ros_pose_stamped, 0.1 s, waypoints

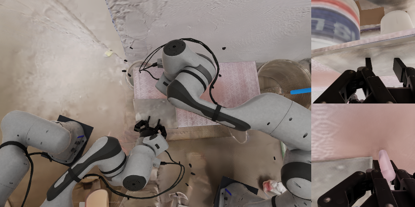R 343 9 353, -17 -25 -95, 37 -91 17, 18. L 205 76 337, 66 3 -75, -6 100 -1, 42. Camera 120 71 1242, 18 3 -98, 34 -94 4
right_pose: {position: {x: 0.3431, y: 0.0088, z: 0.3527}, orientation: {x: 0.972, y: 0.178, z: -0.108, w: 0.108}}
right_gripper: {position: 0.0185}
left_pose: {position: {x: 0.2046, y: 0.0760, z: 0.3373}, orientation: {x: -0.031, y: 0.935, z: 0.007, w: 0.352}}
left_gripper: {position: 0.0419}

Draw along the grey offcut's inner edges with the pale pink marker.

right_pose: {position: {x: 0.3457, y: 0.0126, z: 0.3473}, orientation: {x: 0.972, y: 0.183, z: -0.104, w: 0.109}}
right_gripper: {position: 0.0002}
left_pose: {position: {x: 0.2045, y: 0.0759, z: 0.3373}, orientation: {x: -0.033, y: 0.936, z: 0.012, w: 0.350}}
left_gripper: {position: 0.0416}
